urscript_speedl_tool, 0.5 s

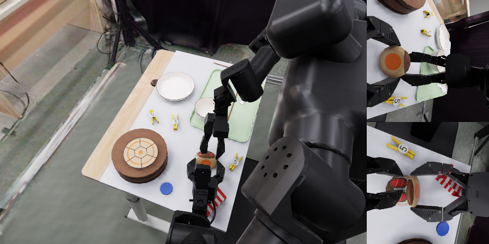R 107 881 465, -4 94 -35, -99 0 11, 35. L 83 869 427, 10 49 87, 99 0 -11, 77. Camera 909, 0 82 58, 100 0 0

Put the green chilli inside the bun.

speedl(in_tool([-0.089, -0.006, -0.117, 0.01, -0.01, -0.04]), a=5) # right
rq_move(171) # right
speedl(in_tool([0.000, 0.000, 0.000, 0.00, 0.00, 0.00]), a=5) # left
rq_move(88) # left
